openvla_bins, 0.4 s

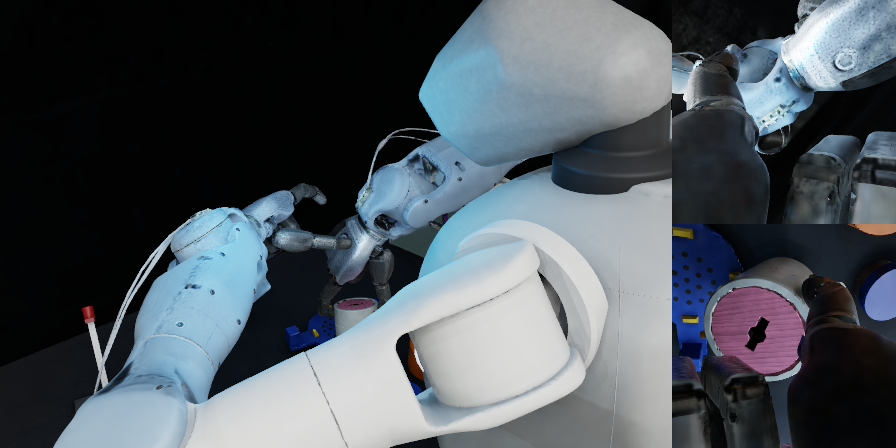R 38 139 1056, 16 76 63, 98 -3 -22, 73, tips -63 -51 200, -63 -138 201, -27 -76 98, -7 -80 92, 11 -87 83. L -14 10 921, 74 31 60, -36 -56 74, 93, tips -63 45 198, -65 154 197, -22 76 100, -3 78 94, 16 85 83. Camera 797, 0 -84 -55

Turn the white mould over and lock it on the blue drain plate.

113 109 136 203 93 129 153 128 128 128 128 128 128 128 128 128 128 128 128 128 128 128 128 128 128 128 128 128 249 128 128 128 128 128 128 128 128 128 128 128 128 128 128 128
